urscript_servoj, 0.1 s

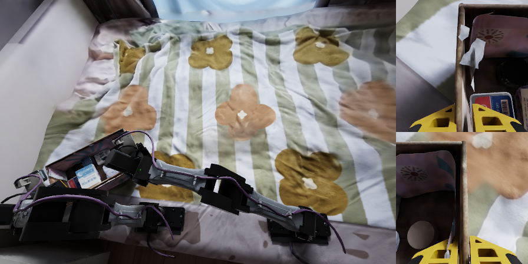R joints 76 149 129 -22 31 29, 247 366 117, 66 49 -56, 56 -83 -6, 4. L joints 92 93 58 -23 39 48, 87 630 134, 61 43 -66, 55 -83 -4, 7. Camera -1 9 792, 42 12 -90, 5 -99 -11
servoj([1.3205, 2.5959, 2.2538, -0.3761, 0.5450, 0.5052]) # right
rq_move(243) # right
servoj([1.6114, 1.6258, 1.0101, -0.3992, 0.6813, 0.8464]) # left
rq_move(235) # left

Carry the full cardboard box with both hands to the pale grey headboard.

servoj([1.3277, 2.5997, 2.2393, -0.3404, 0.5982, 0.4930]) # right
rq_move(255) # right
servoj([1.6193, 1.6396, 0.9820, -0.3217, 0.7489, 0.8283]) # left
rq_move(254) # left
